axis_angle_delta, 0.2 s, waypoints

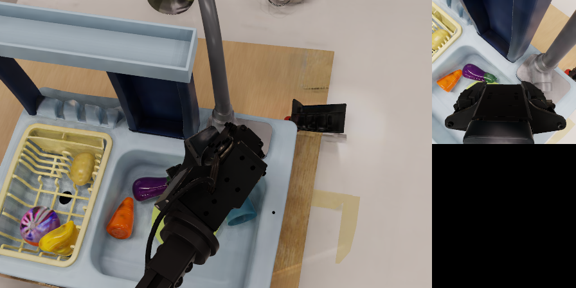R 256 -24 180, 23 27 -93, 72 -70 -3, 42. Camera 74 -84 783, 33 8 -94, 24 -97 0

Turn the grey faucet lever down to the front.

position: 0.0 0.3 0.0; rotation: -0.25 -0.86 0.44 1.8
